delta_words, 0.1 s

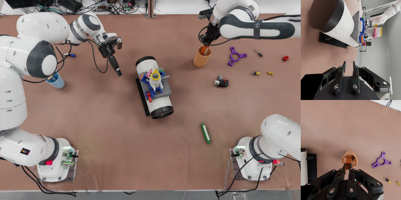R 323 844 660, -1 100 1, 93 0 36, 13. L -176 880 488, 47 39 -79, 20 -92 -34, 25. Camera 1038, 0 94 35, 100 0 0

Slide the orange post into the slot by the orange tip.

R right 2 up 33 away 1 tipnear 1 close 13 L right 0 open 1
